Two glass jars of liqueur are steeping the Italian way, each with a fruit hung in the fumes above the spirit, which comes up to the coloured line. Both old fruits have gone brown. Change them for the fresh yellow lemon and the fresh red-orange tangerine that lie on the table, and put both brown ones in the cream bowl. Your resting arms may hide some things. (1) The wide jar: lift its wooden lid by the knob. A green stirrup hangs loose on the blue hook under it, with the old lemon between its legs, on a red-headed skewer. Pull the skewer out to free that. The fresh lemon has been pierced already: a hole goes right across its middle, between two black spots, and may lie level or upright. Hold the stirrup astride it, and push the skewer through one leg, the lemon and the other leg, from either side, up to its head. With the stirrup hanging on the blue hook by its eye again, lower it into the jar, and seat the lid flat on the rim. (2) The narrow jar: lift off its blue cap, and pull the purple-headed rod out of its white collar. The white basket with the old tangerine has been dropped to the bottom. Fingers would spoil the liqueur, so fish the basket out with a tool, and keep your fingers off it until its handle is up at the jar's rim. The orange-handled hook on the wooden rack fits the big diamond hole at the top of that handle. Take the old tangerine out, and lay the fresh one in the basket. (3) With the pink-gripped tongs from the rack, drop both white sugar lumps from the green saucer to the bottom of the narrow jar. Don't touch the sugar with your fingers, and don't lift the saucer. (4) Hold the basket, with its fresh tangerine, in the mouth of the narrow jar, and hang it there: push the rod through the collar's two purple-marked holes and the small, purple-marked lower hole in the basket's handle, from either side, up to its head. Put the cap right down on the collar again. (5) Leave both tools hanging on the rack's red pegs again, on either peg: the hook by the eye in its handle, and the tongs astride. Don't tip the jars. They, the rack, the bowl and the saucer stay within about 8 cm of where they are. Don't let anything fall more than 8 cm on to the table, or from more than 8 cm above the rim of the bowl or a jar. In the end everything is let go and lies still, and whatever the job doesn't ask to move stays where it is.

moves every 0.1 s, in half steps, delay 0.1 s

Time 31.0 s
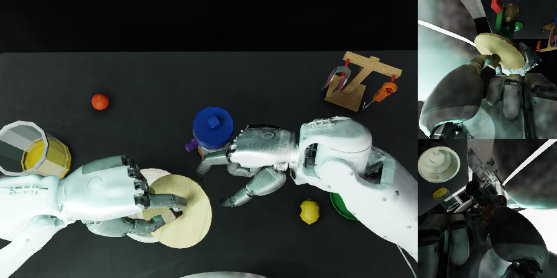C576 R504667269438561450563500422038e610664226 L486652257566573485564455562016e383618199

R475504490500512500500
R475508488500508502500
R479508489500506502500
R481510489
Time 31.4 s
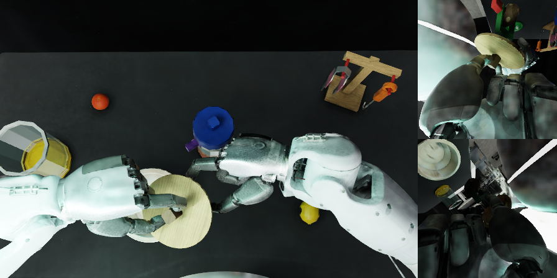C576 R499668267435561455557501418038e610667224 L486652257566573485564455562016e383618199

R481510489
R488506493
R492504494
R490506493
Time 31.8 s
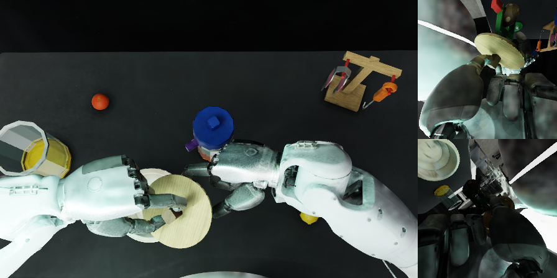C576 R496670265434561456556501417038e608668224 L486652257566573485564455562016e383618199

R494504496
hold
R500500500500500500462
R500500502500500500462
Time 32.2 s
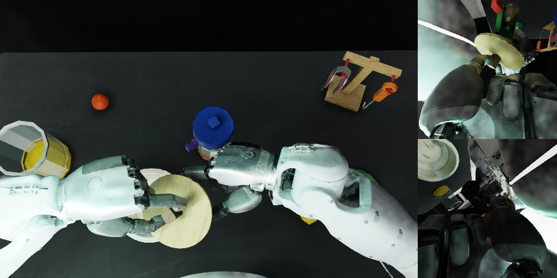C576 R495670264434561456557501418025e608669224 L486652257566573485564455562016e383618199

R500500502500500500490
R500502500500500500492
R500502500500500500492
R500502500500500500492
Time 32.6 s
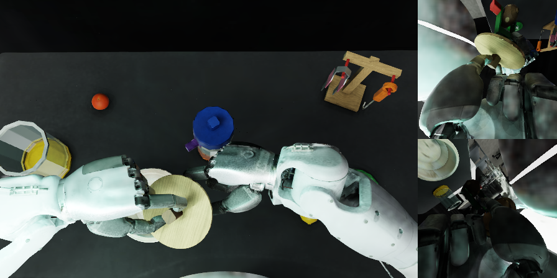C576 R495670264434561456557501418011e608669225 L486652257566573485564455562016e383618199

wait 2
R498496502504490504492
R494494504507478510492
R492492503509476515492
R490492503509478515492
R490492505509482513492
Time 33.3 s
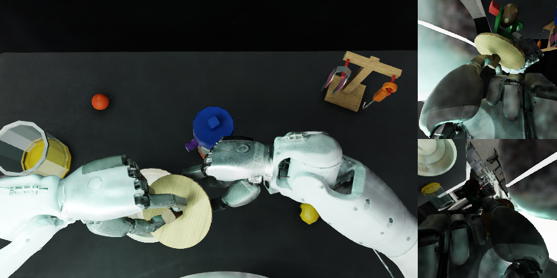C576 R493670265436558450567510427011e605669228 L486652257566573485564455562016e383618199

R490490505509486513492
R492492503505490510492
R492494503504494506492
R492494503504496504492
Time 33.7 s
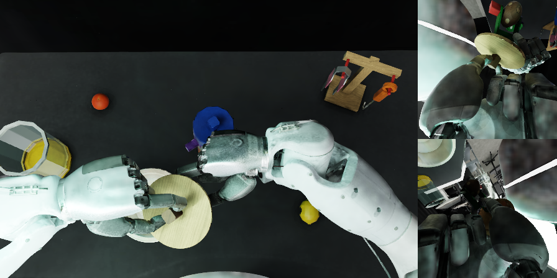C576 R492669266437556447573519434011e602669231 L486652257566573485564455562016e383618199

R492492503502496504492
R494494502e497490512
R494496502e499490510
R496496504
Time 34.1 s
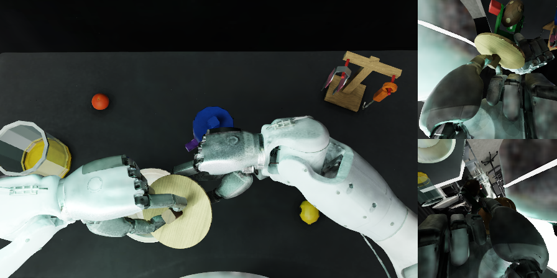C576 R490668266437556446574521436011e600669233 L486652257566573485564455562016e383618199

R494494504
R496494504
R496496504
R494498504
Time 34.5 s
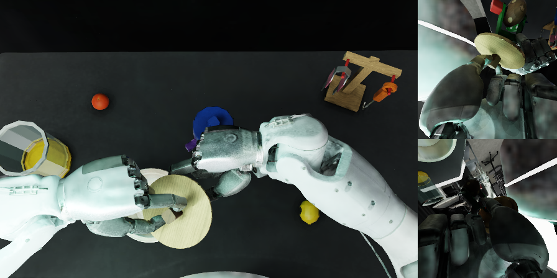C576 R490667267437556446574521436011e600668234 L486652257566573485564455562016e383618199

R494498504
R496498506
R496498506
R494498504
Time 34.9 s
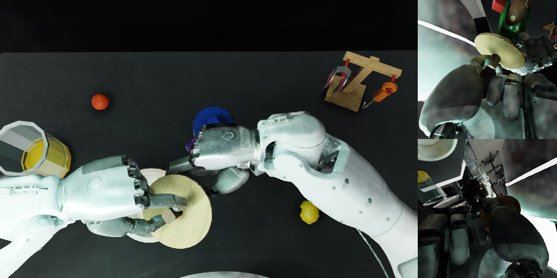C576 R489668268437556446574521436010e599668235 L486652257566573485564455562016e383618199

R494498504
R496498504
Re501490508
Re504492506
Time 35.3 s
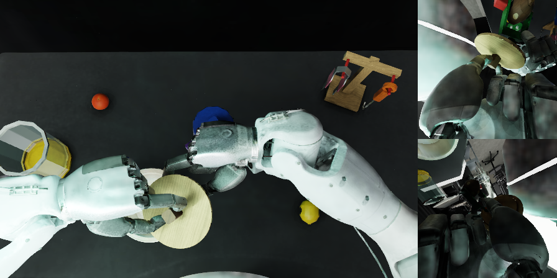C576 R488668269437556446574521436010e598668236 L486652257566573485564455562016e383618199

hold
hold
hold
hold
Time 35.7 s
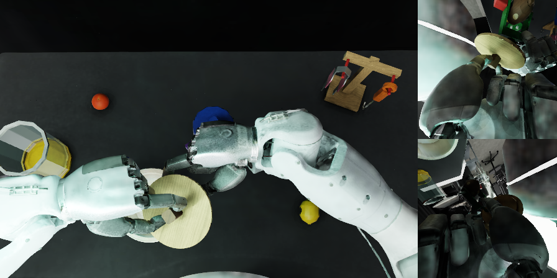C576 R488667269437556446574521436010e598668236 L486652257566573485564455562016e383618199

hold
R504502506 L497498492
R505504512 L493494484
R505504514 L493494482
R503504512 L495494484
R503504512 L495494486
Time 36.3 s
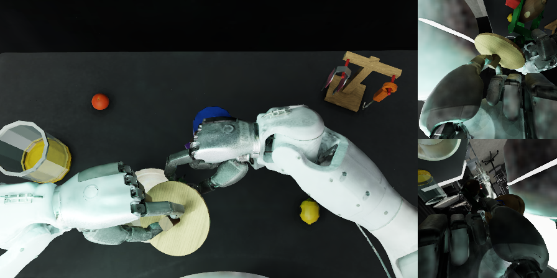C576 R489668271437556446574521436010e598667237 L485651254566573485564455562016e382620195

R503502508 L497498492
L498494498
L500490498
L500488498
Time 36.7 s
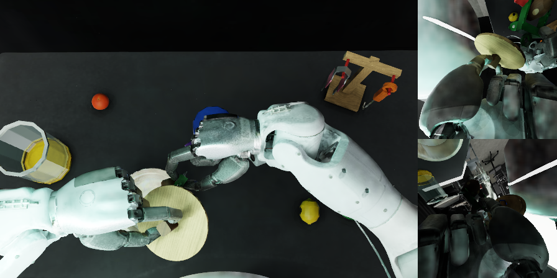C576 R489669273437556446574521436010e598667237 L485649253566573485564455562016e382622193

L498490500
Re504490506 L498492500
Re506488506 L500492500
L500492500
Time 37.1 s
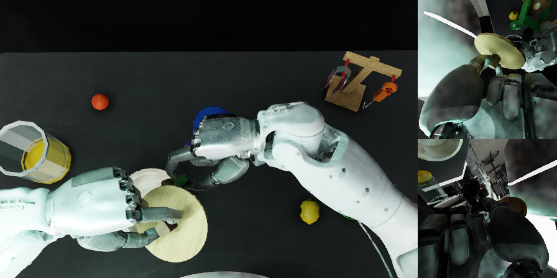C576 R489669273437556446574521436010e598666237 L484647252566573485564455562016e382622192

L500494500
L500494500
L500494500
L498494500
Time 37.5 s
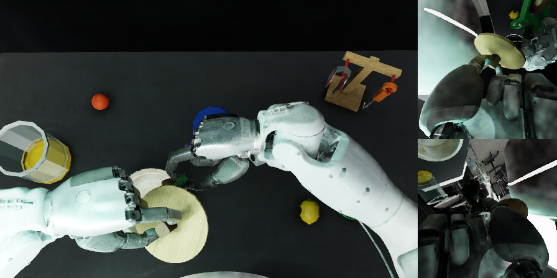C576 R489669273437556446574521436010e598666238 L484646252566573485564455562016e382622192

L498494500
L500494500
L500494500
L500494500
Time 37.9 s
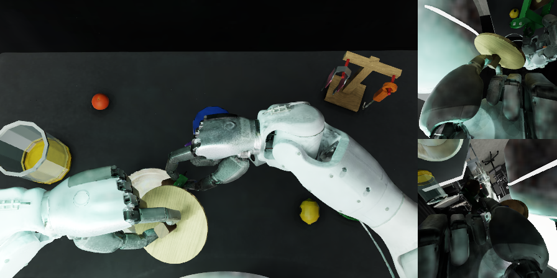C576 R489669273437556446574521436010e598665238 L484644252566573485564455562016e382622191

L500494500
L500496500
hold
hold
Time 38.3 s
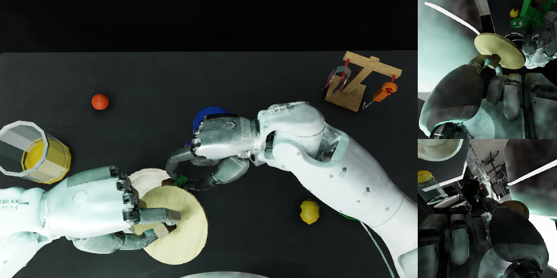C576 R489669273437556446574521436010e598665238 L484643252566573485564455562016e382622191

hold
R494500500e498498504
R478502497502502500492e493494510
R460502496504506498492e489490515
R444504493504508498492e485486523
R433508490502512498492e480480529
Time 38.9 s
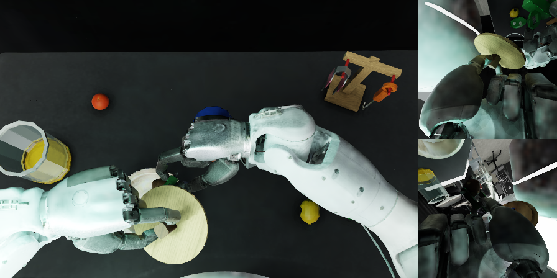C576 R485669272436557448572521434010e597664239 L484643252566573485564455562016e382622191

R425512487500516496492e478474533
R425518485498518494492e476470535
R431528484497522492492e474466534
R441540484495524488492e474462534
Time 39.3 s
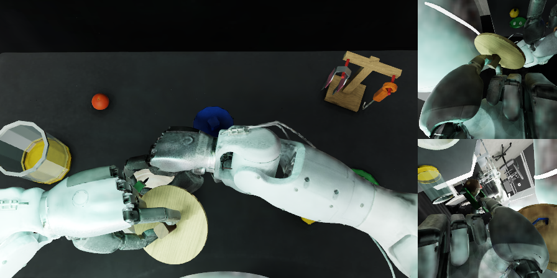C576 R468673270432559458563518424010e592658247 L484643252566573485564455562016e382622191

R455550487495526484492e472458534
R471560490493530480492e474456530
R488568495491532477492e474456526
R504570500493530478492e476456525
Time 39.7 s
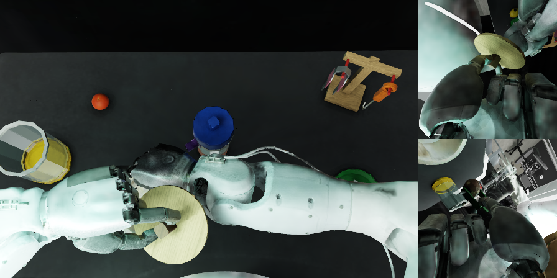C576 R460685268432567469546507412010e587649253 L484643252566573485564455562016e382622191

R518568505493530478492e479460521
R528564508495528478492e483464515
R532554508497524480492e485470511
R528540508497518486492e490476507
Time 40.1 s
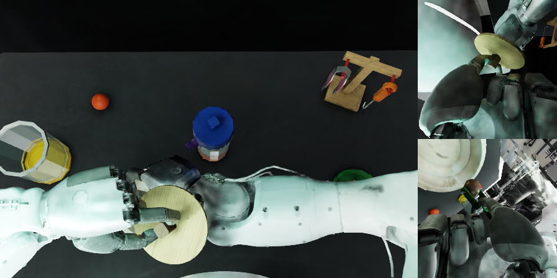C576 R464699270438576481526496403010e583641257 L484643252566573485564455562016e382622191

R516522505499510492492e494486506
R506508500e498494502
hold
hold
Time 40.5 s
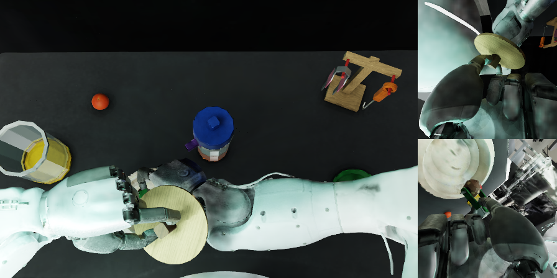C576 R467703271441579484519494402010e582638258 L484643252566573485564455562016e382622191

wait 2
L491504513498494500490e500502498
L465514550494482502490e500504496
L426528594488464505490e501506492
L388544621482450507490e499510488
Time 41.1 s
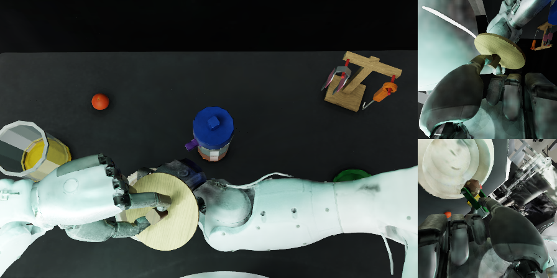C576 R467703270441579484519494402010e582638258 L479645260567574489558458570016e382623190

L351558633476440506490e499514488
L320574625471434508490e501516486
L299584604471434508490e501520486
L293588577472436506490e501520486
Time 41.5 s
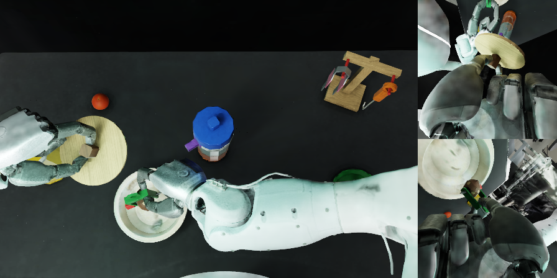C576 R467703270441579484519494402010e582638258 L444659287563577505522476595016e382626188

L303586548472440506490e501518488
L328576521474450504490e501516490
L368562504480462503490e501512492
L424536497490478503490e500506494
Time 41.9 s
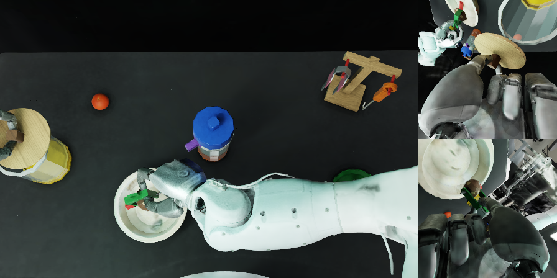C576 R467703270441579484519494402010e582638258 L405676295556582514482496598016e382629186

L472514496496492502490e500502496
L494502500
hold
hold
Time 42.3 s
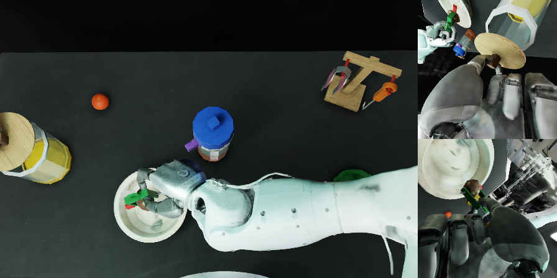C576 R467703270441579484519494402010e582638258 L399680295554583515475499597016e382630185

hold
L502510498
L502520498
L502524498
L502520500
L502518500
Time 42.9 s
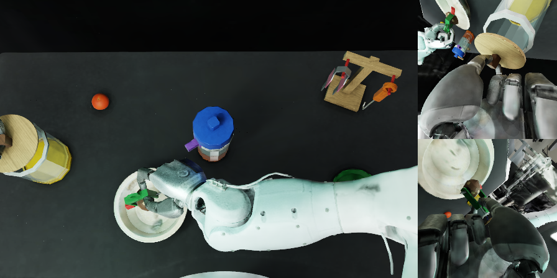C576 R467703270441579484519494402010e582638258 L399683295554583515475499597016e382629186

L502516500
L502516498
L500514498500500498490
L500512500
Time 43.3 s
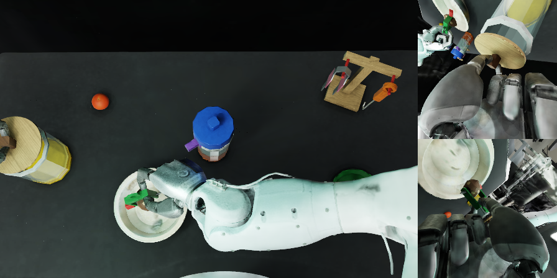C576 R467703270441579484519494402010e582638258 L399687295555582515475499597016e382627188

L502510500
L502510500
L500510500
L500508498
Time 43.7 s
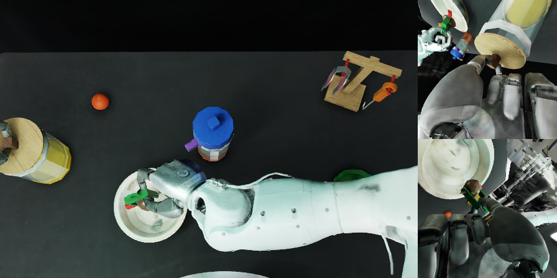C576 R467703270441579484519494402010e582638258 L399689295555582515475499597016e382625189

L500508498
L500508500
L502508500
L502508500
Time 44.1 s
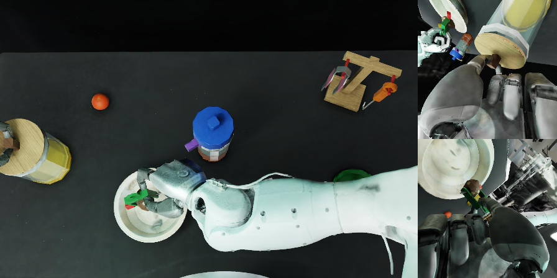C576 R467703270441579484519494402010e582638258 L399690295555582515475499597016e382624191

L500506500
L500504498
L502506498
L502508500
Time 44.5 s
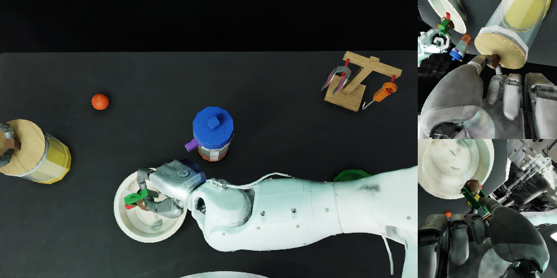C576 R467703270441579484519494402010e582638258 L399692295555582515475499597016e382623192

L500508500
L500506500
L500504498
hold
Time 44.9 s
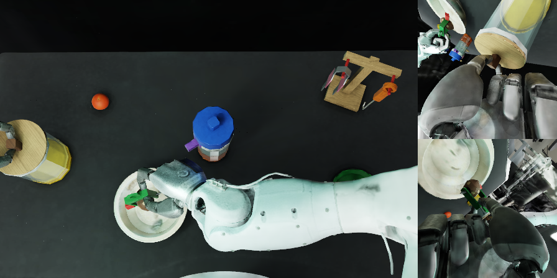C576 R467703270441579484519494402010e582638258 L399693295555582515475499597016e382622193

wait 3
L500502498498500502531
L500502500498500502531
L500502500500500500522
hold
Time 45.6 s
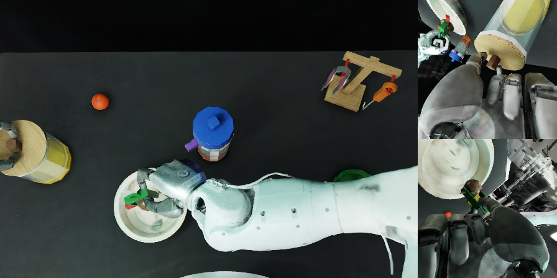C576 R467703270441579484519494402010e582638258 L399693295555583514475500597038e382622193

hold
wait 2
L500474500
L500448500
L500430502
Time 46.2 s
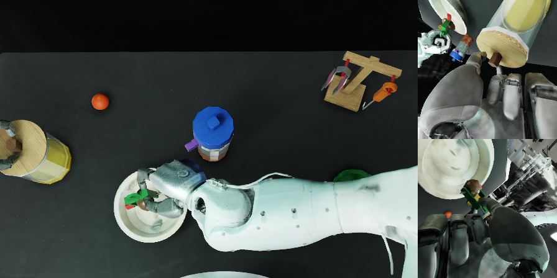C576 R467703270441579484519494402010e582638258 L399690295554583514475500597041e382625190

L500424502
L498420502500498500494
L498418502500498500494
L500452500e500494494
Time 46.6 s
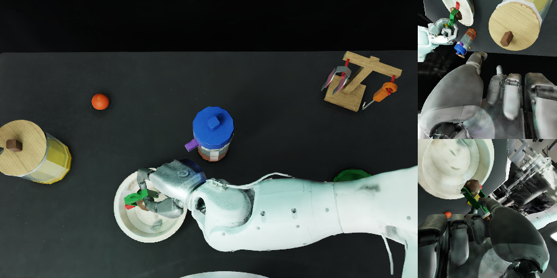C576 R467703270441579484519494402010e582638258 L399673295555583514475500597039e382632183

L500490500e498488500
L500506498
hold
hold
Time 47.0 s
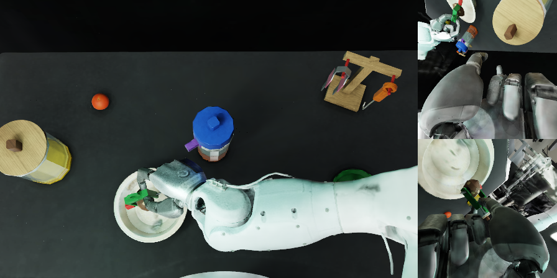C576 R467703270441579484519494402010e582638258 L399670295554583515474500597038e382631183

hold
L508502502502502498500e500498504
L530508506502506496500e499492508
L560518506502512494500e497488516
L586526503504516492500e499482522
L602534496505516488500e498476526
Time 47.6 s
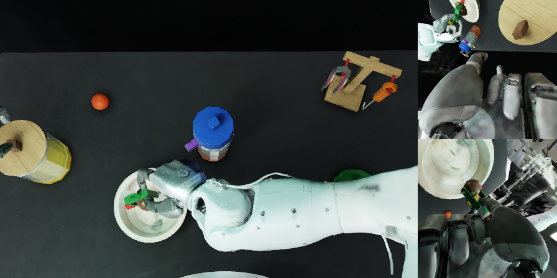C576 R467703270441579484519494402010e582638258 L408673296558580513480498598038e382629185

L611544485501516486500e498472530
L612552471499514484500e500468534
L607556459497510482500e502466534
L591556448493504482500e504456536
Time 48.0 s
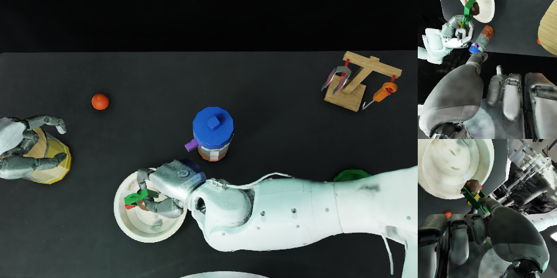C576 R467703270441579484519494402010e582638258 L429680293567574508490498599038e382624190

L578552437493498484500e506450536
L552552431491492487500e508454531
L528548434491486491500e508458527
L510544437488482495500e511460523
